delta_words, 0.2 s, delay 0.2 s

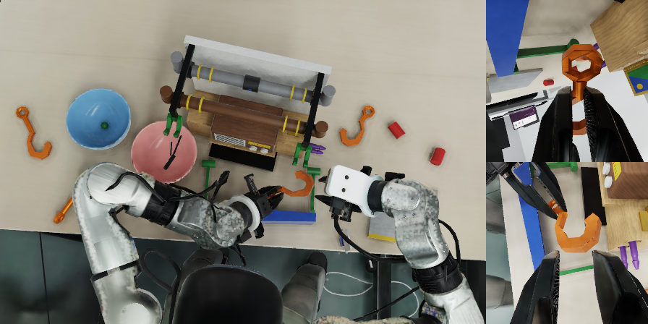R 140 786 158, -66 71 25, 27 -8 96, 25. L 63 840 167, 62 62 48, -36 -32 88, 10. Camera 940, 0 97 26, 100 0 0

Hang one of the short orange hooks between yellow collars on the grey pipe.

R right 5 up 8 away 4 tipnear 8 cw 11 tipleft 15 close 1 L right 3 up 20 away 6 tipaway 1 ccw 10 tipright 13 close 10
